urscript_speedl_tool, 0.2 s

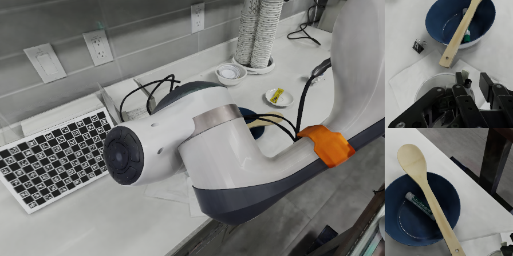R 38 436 349, 35 71 61, 71 22 -67, 28. Camera 587, -1 73 68, 100 1 0

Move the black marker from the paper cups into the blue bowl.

speedl(in_tool([-0.001, 0.001, -0.002, 0.00, 0.00, 0.00]), a=5)
rq_move(175)
